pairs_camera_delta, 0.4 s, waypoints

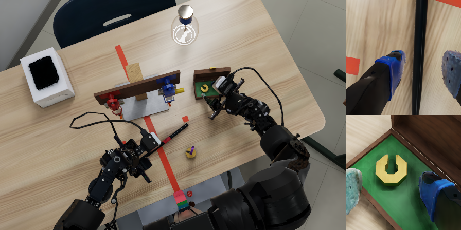R 115 -83 1124, -65 -40 65, 64 -75 18, 42. L -92 124 1049, 26 1 96, 62 77 -18, 29. Camera 1105, 0 -23 -97

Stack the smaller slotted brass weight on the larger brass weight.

R: position x=-7 y=-5 z=+7 rotation rx=+0.2 ry=-0.2 rz=-0.1 grip=-4 | L: position x=+0 y=+0 z=+0 rotation rx=+0.0 ry=+0.0 rz=+0.1 grip=+1
